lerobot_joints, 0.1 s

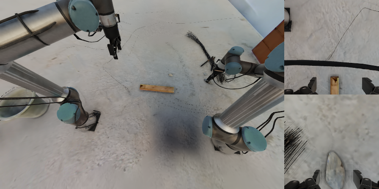R joints 75 -72 117 -135 -91 -57, 523 -511 28, 0 -1 -100, -68 74 0, 67. L joints 39 -98 92 -84 -90 38, 373 258 362, 0 0 -100, 100 2 0, 87. Camera -118 20 747, 49 10 -87, 14 -99 -3
{"right_j1.pos": 75.3, "right_j2.pos": -72.3, "right_j3.pos": 117.2, "right_j4.pos": -134.8, "right_j5.pos": -90.5, "right_j6.pos": -56.9, "right_grip.pos": 76, "left_j1.pos": 38.5, "left_j2.pos": -97.9, "left_j3.pos": 91.5, "left_j4.pos": -83.5, "left_j5.pos": -90.1, "left_j6.pos": 37.8, "left_grip.pos": 99}

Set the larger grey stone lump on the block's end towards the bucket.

{"right_j1.pos": 75.1, "right_j2.pos": -71.0, "right_j3.pos": 117.9, "right_j4.pos": -136.8, "right_j5.pos": -90.5, "right_j6.pos": -57.0, "right_grip.pos": 76, "left_j1.pos": 38.5, "left_j2.pos": -97.9, "left_j3.pos": 91.5, "left_j4.pos": -83.5, "left_j5.pos": -90.1, "left_j6.pos": 37.8, "left_grip.pos": 100}
